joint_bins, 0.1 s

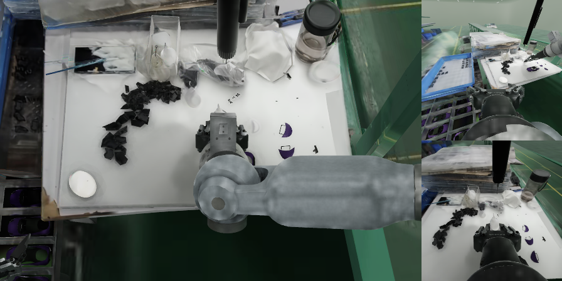R joints 3 68 -77 101 116 7 72, 524 -17 40, 65 0 -76, 0 -100 0, 34. L joints 128 -71 -74 -135 -28 31 30, 305 346 139, 78 -21 -59, -26 -97 0, 102. Camera 155 3 991, 33 0 -94, 0 -100 0

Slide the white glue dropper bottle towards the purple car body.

128 128 128 128 128 128 128 75 128 128 128 128 128 128 128 255
